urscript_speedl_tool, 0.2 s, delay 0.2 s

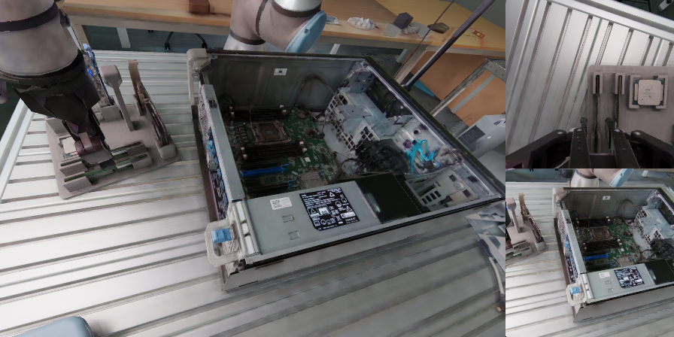R -202 326 234, 0 100 0, -55 0 84, 26. Camera 396, 15 80 58, 98 -18 0

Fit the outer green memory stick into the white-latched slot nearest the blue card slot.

speedl(in_tool([0.003, 0.002, 0.060, 0.00, 0.00, 0.00]), a=5)
rq_move(179)
